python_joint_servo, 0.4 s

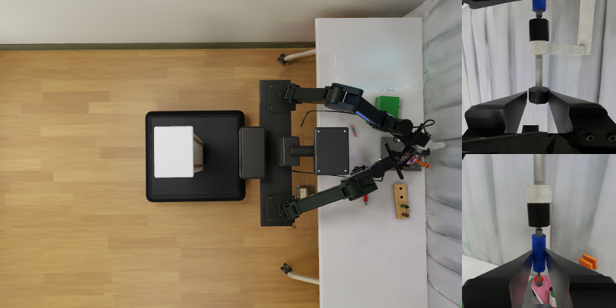R joints 24 151 71 85 -1 -178, 542 2 154, 90 43 10, 43 -90 0, 17. L joints -21 118 74 33 15 2, 545 6 284, 81 -56 -18, 57 82 0, 30. Camera -266 -50 1983, 2 2 -100, 100 1 2
right.servo_j([0.421, 2.633, 1.246, 1.482, -0.018, -3.109])
right.gripper.move(0.017)
left.servo_j([-0.363, 2.065, 1.289, 0.584, 0.262, 0.039])
left.gripper.move(0.030)

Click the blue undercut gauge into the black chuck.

right.servo_j([0.418, 2.586, 1.228, 1.456, -0.020, -3.108])
right.gripper.move(0.002)
left.gripper.move(0.016)
